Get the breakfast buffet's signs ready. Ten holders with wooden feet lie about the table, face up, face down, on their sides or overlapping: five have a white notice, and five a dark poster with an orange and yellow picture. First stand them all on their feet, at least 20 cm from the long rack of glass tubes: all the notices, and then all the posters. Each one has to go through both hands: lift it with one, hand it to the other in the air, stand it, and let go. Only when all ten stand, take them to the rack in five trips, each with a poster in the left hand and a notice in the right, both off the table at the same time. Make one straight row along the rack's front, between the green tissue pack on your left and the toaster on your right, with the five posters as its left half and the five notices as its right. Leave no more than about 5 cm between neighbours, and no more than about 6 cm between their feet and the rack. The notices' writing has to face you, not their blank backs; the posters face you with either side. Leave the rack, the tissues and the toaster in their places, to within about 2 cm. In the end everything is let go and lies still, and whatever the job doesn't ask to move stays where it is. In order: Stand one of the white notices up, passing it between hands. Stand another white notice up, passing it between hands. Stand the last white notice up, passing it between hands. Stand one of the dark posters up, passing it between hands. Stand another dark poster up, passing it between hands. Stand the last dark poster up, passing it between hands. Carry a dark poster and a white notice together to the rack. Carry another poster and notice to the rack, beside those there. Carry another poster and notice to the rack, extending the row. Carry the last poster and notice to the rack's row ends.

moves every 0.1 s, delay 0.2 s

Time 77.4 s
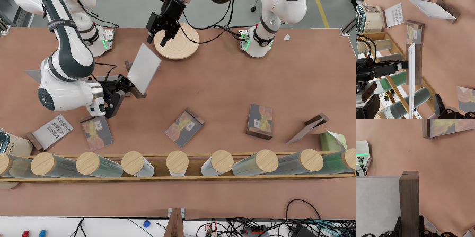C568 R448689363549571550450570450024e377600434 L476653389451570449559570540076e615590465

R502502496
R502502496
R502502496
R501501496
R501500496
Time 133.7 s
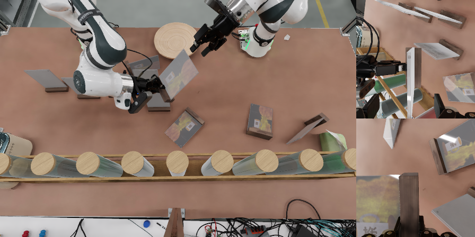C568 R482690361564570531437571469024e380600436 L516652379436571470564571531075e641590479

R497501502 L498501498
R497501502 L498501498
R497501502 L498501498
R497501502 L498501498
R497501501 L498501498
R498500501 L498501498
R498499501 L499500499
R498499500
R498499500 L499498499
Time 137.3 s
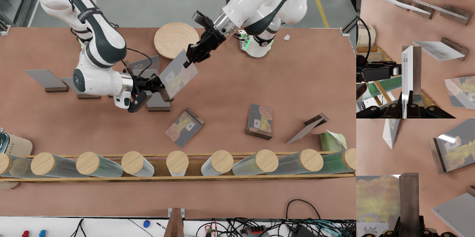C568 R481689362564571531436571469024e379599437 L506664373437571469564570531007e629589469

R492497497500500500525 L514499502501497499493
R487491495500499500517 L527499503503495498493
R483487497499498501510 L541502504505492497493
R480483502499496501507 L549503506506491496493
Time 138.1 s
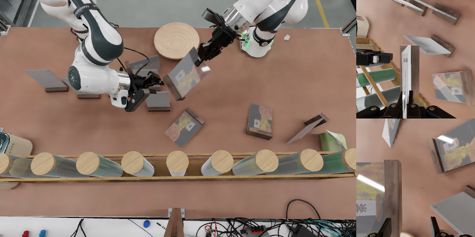C568 R478686361561573531436569466055e379598438 L520663374442575469563566542007e637590477

R484494519497491501500 L538504507504492497493
R484497523496489502505 L537504506503492497493
R484500527496488502505 L539504505503492496493
R483501531495487503505 L544505504504491495493
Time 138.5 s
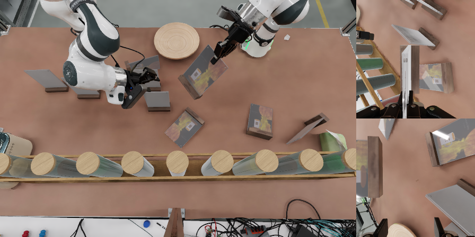C568 R473684364557576533436565460064e378597441 L535663377447579469561561551007e645592487

R487500527496489502500 L536503503503492496493
R487500528496488503500 L537502503503492497493
R486501530495487503500 L539502504503492497493
R485501532495486504500 L544504505504491496493
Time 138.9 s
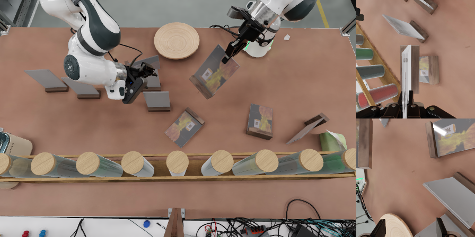C568 R470685369551579535437561452069e377596444 L547664378452582469559556558007e649595494

R487501527496489502500 L536503503503493497493
R487501528496488503500 L539502503503492497493
R485501528495487503500 L541502503503492497493
R484502531495486503500 L546503503504491496493
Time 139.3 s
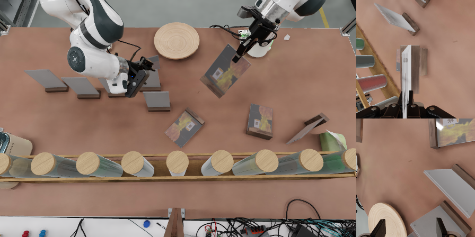C568 R468685375544582536440557443069e377594448 L558664380457585470557552564007e651598501

R487501526496489502500 L537502501503493497493
R486501528496488503500 L538502502503492497493
R485502528495487503500 L540503502504492497493
R484503531495486504500 L546504503504491497493
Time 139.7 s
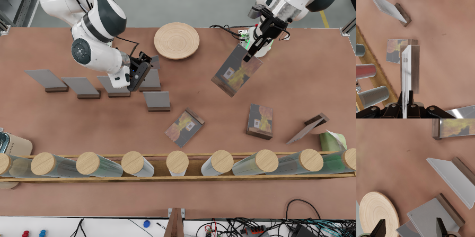C568 R465687381537586536444552435069e377593453 L570665382462588471554547570007e652601507

R487502526496489503500 L537502501503493497493
R487502527496488503500 L538502501503492497493
R486503527496487503500 L539503502503492497493
R484504529495486503500 L545505502504491497493
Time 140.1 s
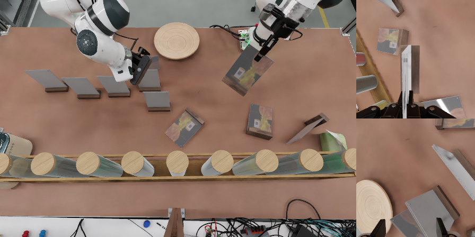C568 R462688387530589535449546428069e376592457 L582666383466590473550542576007e652604513

R486503525497488502500 L536503501503493497493
R486503525496488503500 L538504501503492497493
R486503525496487503500 L539504502503492497493
R485504527495486504500 L545506502504491496493
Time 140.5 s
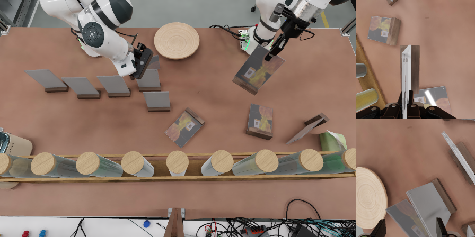C568 R460690393523591534455541421069e376591461 L594668385471592474545537581007e651606517

R488503523496489503500 L537504501503493497493
R487503523496488503500 L538505501503493497493
R486504523495487503500 L539506501503493497493
R485506524495486503500 L545507502504492496493
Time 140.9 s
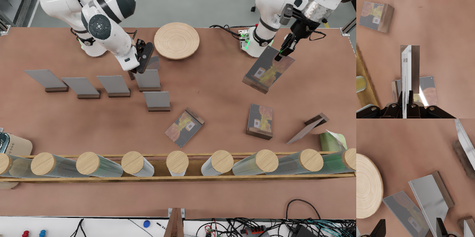C568 R457691398516593532461536415069e375590465 L606670386476594477540532586007e649608520

R488505521496489503500 L536505501503493497493
R488505520495489503500 L537506501503493497493
R488506520494488503500 L539507501503493497493
R488507521494486503500 L545509502504492496493
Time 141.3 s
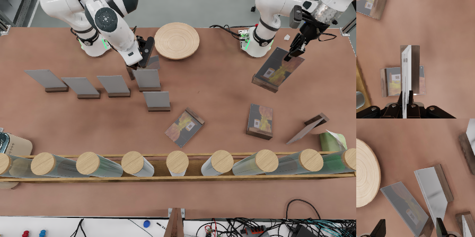C568 R454693404509595530468531411069e375590469 L617672388480596479534527590007e647609522

R490506517495488502500 L536507501503494497493
R490507517494488502500 L537509501503494497493
R489508516494487502500 L539511500504494496493
R488510518494486503500 L545514501505493495493
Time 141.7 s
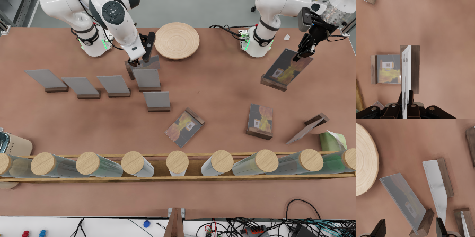C568 R452695408503596527476527407069e374590473 L628675390483597482527522594007e644609523

R490507516495489502500 L536512499504495496493
R490508516494488502500 L537515498505494496493
R489509516494487503500 L539518497506494496493
R488511517494486503500 L545522498507493495493
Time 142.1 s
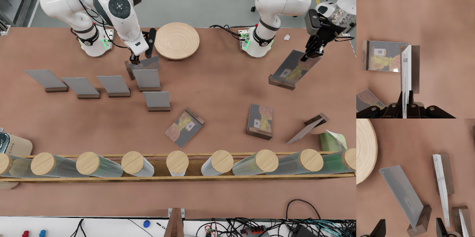C568 R450698413497597522485522404069e373590477 L639678392487598484521519596007e642609523

R490508514495489502500 L537519496506495496493
R490509514495488502500 L537521495506495495493
R489510514494487503500 L538524494505495495493
R488513515494486504500 L543528493506494494493
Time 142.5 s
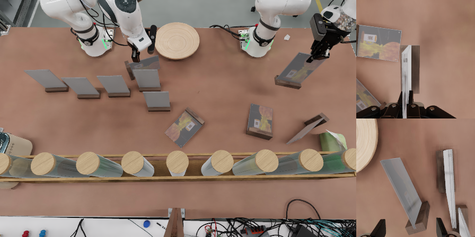C568 R448701417491598517493517402069e373590480 L649683394490599488514513598007e640606521

R490510513495488503500 L535523493505495495493
R490512513495488503500 L533529493505495496493
R490513512494487503500 L532533493505495496493
R489515513494486503500 L535539494505494495493
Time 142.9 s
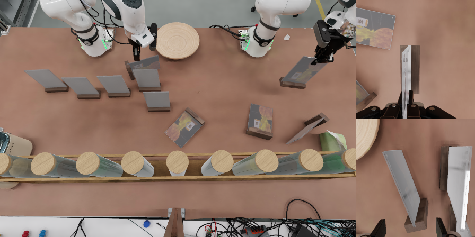C568 R447705420485598512503512401069e372590482 L658689395494600493509508599007e638603517

R491512511495488502500 L528532494504495496493
R491514511495488503500 L524536494504496496493
R490514510495487503500 L521536494503496496493
R491515509495487503500 L520537494503497496493
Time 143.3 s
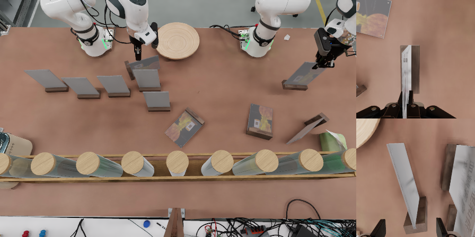C568 R445710424481598506512508401069e372590484 L665698395496600496503504600007e638599510

R492514509495488503500 L518534495503497496493
R492513507496489502500 L516530496502498496493
R493512506496490502500 L514525495502498496493
R494510505497491502500 L512522495501499497493
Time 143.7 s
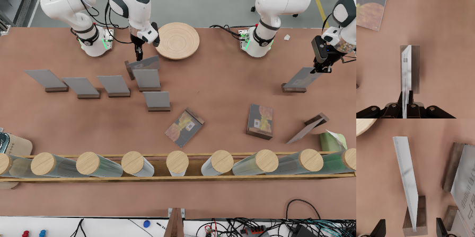C568 R444714426477597499521504402069e372590485 L668707395497600498501502600007e638596504

R495509504497492502500 L511519496501499497493
R496508504497493502500 L510517496
R497508504498493501500 L510516496
R497508504498494501500 L510515496
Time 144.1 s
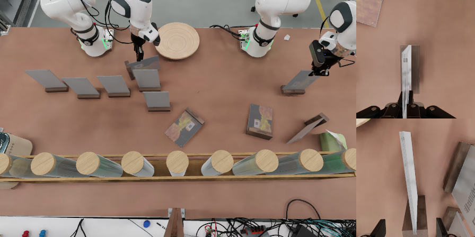C568 R442718428475597495528502404069e372590486 L669712395498600499499501600007e638594500

R497508504498494501500 L510515496
R497507503499495501500 L509513496
R498505503499496501500 L509511496
R499503502 L508508496
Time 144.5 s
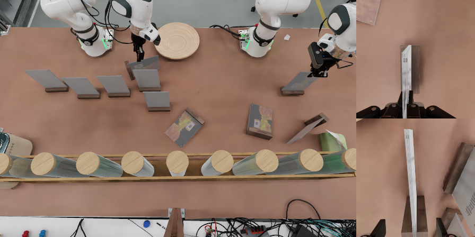C568 R442720428475596491532500405069e372591486 L670715395498600499499501600007e638594498

R500502502 L508507496
R500501502 L508506496
R500501502 L508506496
R500501502 L507505497
